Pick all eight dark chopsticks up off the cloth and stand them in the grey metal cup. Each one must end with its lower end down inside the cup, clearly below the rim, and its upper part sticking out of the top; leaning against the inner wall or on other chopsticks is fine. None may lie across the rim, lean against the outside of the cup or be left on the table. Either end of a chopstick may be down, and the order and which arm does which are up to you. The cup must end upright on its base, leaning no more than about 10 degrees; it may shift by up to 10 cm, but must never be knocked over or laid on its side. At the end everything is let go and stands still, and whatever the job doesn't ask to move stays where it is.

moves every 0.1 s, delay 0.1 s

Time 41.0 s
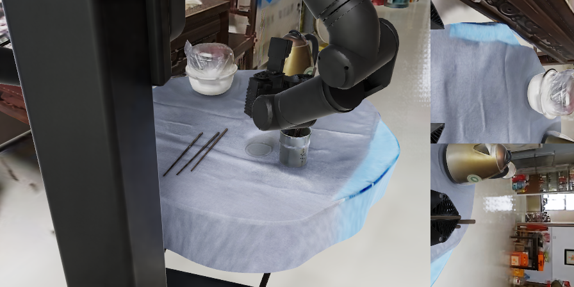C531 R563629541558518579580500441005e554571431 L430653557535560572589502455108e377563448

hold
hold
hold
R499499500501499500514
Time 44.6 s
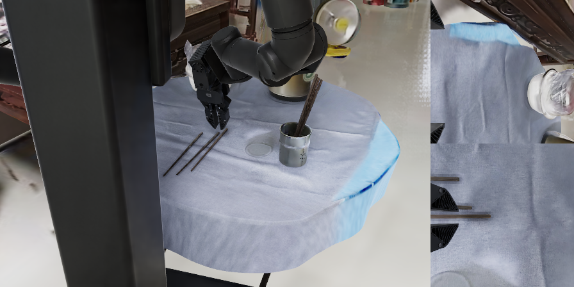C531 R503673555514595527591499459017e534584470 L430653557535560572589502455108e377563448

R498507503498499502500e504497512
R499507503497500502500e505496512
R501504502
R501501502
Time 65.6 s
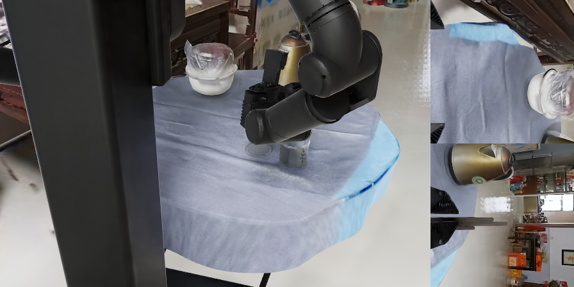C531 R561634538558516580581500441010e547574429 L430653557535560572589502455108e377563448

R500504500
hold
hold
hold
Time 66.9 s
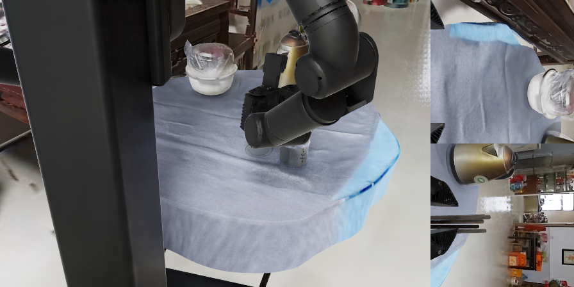C531 R560635537559516579580500441034e547574429 L430653557535560572589502455108e377563448

R482490476491499507500
R481488472486499510500
R480481473485499511500
R479479474486499511500
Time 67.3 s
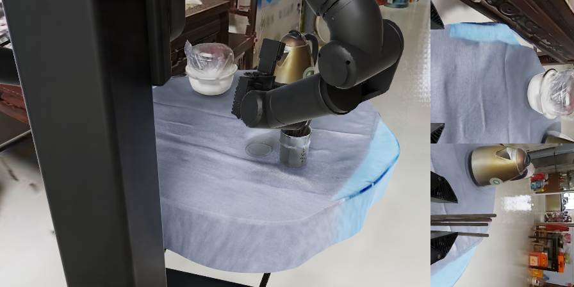C531 R554631528556534576580500441039e554565422 L430653557535560572589502455108e377563448

R481476477486499511500e524468488
R483474477486499510500e524469491
R484469479486500510500
R484468480486500510500
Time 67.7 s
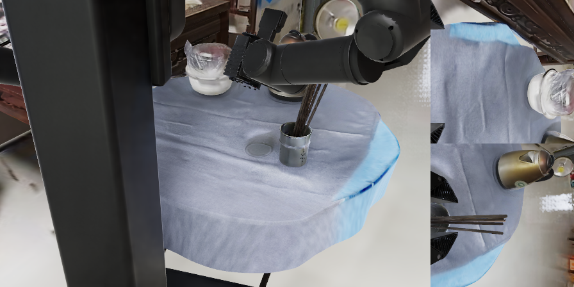C531 R546623518549558565580500440039e564553418 L430653557535560572589502455108e377563448

R491477491493499506500
R497491499
Re498499497
hold
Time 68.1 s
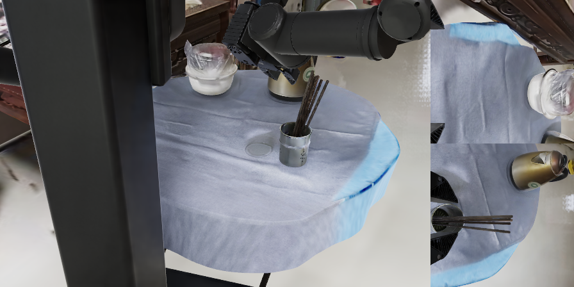C531 R543616514544567560581500441039e571546419 L430653557535560572589502455108e377563448

hold
hold
hold
hold
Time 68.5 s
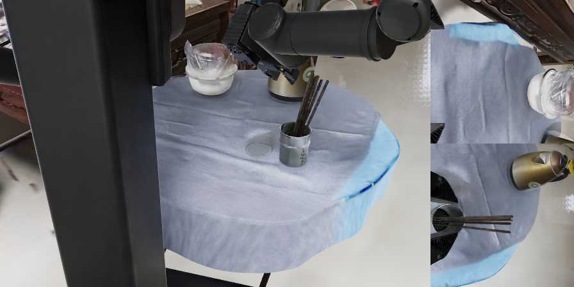C531 R543616514544567560581500441039e570547418 L430653557535560572589502455108e377563448

hold
hold
hold
hold
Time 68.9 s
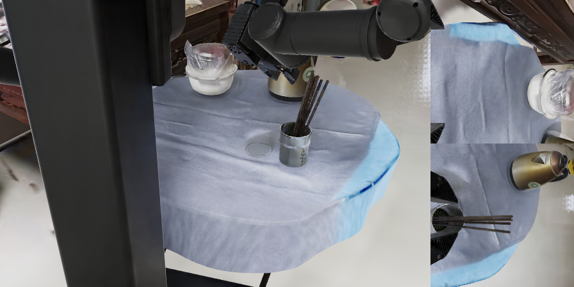C531 R543616514544567560581500441039e570546418 L430653557535560572589502455108e377563448

hold
hold
hold
hold
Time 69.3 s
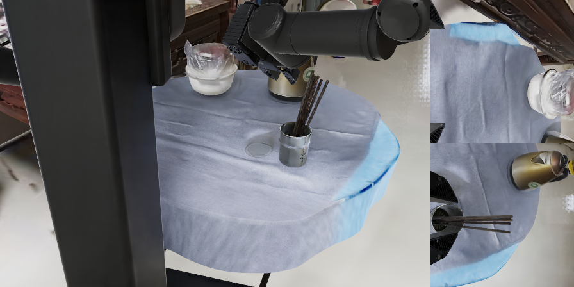C531 R543616514544567560581500441039e570546418 L430653557535560572589502455108e377563448

hold
hold
hold
hold
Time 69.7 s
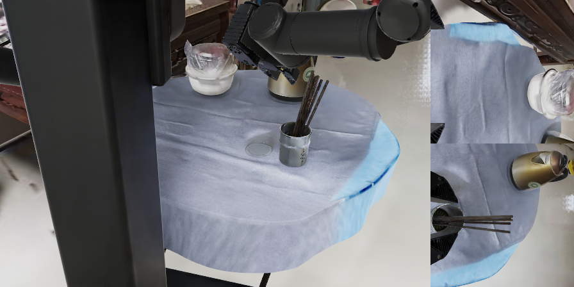C531 R543616514544567560581500441039e570546418 L430653557535560572589502455108e377563448

done
